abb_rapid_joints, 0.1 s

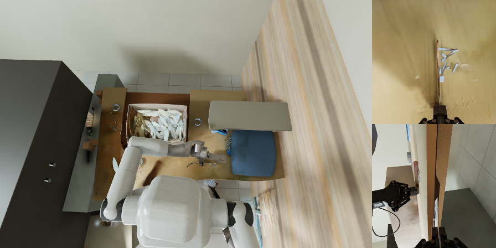R joints -69 20 -6 -94 93 1 54, 100 -203 -5, 92 34 -20, -21 -1 -98, 2. L joints -69 -3 102 -85 -49 68 -21, 269 -138 12, -6 -16 -99, -99 14 4, 0. Camera 63 -46 1204, 36 2 -93, 4 -100 -1
T_ROB_R: MoveAbsJ [-68.9,19.6,-5.5,-94.0,92.6,0.6,54.1], vmax, fine, tool0;
T_ROB_R: g_MoveTo 1.6;
T_ROB_L: MoveAbsJ [-68.6,-2.5,101.5,-84.8,-49.5,68.1,-21.2], vmax, fine, tool0;
T_ROB_L: g_MoveTo 0.5;

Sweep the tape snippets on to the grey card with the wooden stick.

T_ROB_R: g_MoveTo 0.0;
T_ROB_L: MoveAbsJ [-70.0,-2.8,103.3,-86.4,-56.9,68.2,-15.0], vmax, fine, tool0;
T_ROB_L: g_MoveTo 0.0;
